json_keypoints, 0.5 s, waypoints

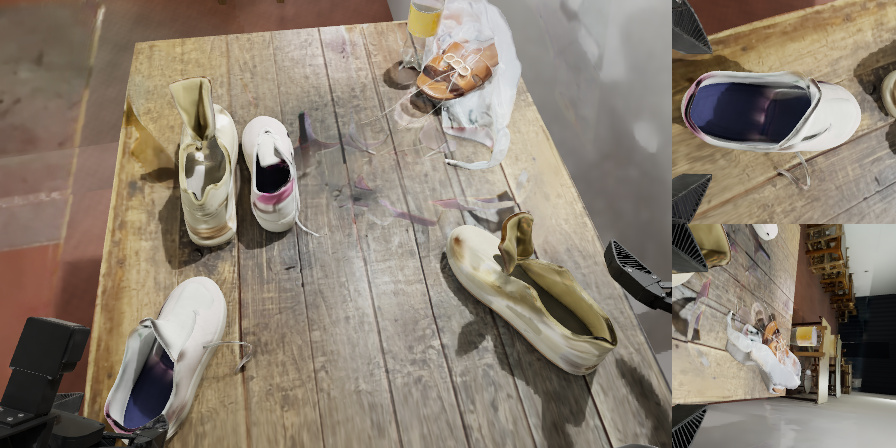R 368 -350 201, 93 22 -31, 23 -97 -1, 108. L 249 323 121, 32 -13 -94, -38 -93 0, 102. Camera 159 77 714, 46 -7 -89, -15 -99 0
{"right": {"points": [257.1, -376.0, 238.0, 353.7, -287.5, 201.4, 382.8, -412.1, 200.5]}, "left": {"points": [211.0, 338.3, 233.8, 225.8, 266.6, 120.7, 272.0, 379.8, 121.2]}}

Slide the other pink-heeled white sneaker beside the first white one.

{"left": {"points": [198.0, 347.9, 227.6, 211.5, 275.4, 114.9, 260.5, 387.2, 115.0]}}
